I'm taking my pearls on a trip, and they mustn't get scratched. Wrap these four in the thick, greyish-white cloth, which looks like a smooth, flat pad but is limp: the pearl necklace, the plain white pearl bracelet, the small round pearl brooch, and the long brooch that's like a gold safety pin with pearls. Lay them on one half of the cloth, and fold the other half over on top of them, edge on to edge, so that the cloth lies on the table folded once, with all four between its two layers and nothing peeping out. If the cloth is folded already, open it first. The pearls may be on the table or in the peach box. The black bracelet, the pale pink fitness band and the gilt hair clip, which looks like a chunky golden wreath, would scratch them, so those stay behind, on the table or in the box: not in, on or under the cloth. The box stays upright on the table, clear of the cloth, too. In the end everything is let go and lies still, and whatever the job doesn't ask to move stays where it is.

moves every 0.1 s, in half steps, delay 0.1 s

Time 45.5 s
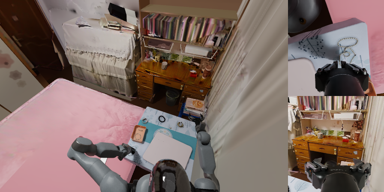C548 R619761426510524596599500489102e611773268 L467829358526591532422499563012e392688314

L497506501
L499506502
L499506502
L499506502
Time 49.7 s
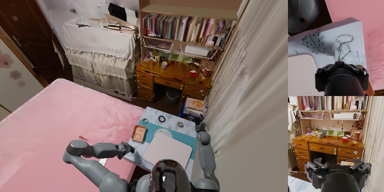C548 R619761426510524596599500489102e611773268 L466821359525591533422499563002e387684306

L491434499499502502499
L490402501500504500499
L491390499498506499499
L496384499499506502499
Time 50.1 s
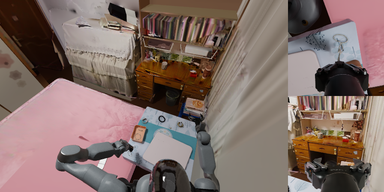C548 R619761426510524596599500489102e611773268 L463804358525592530424499565002e382681295

L500382500
L528392490499506502499e490494460
L553400485496508502499
L581432481499510504499
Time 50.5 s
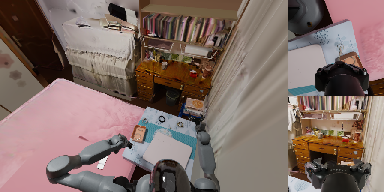C548 R619761426510524596599500489102e611773268 L468782355524593526426500568002e382676288

L598464478499510504499
L607488460496512507499e593392618
L605492464496512507499e609404614
L603498460496512507499
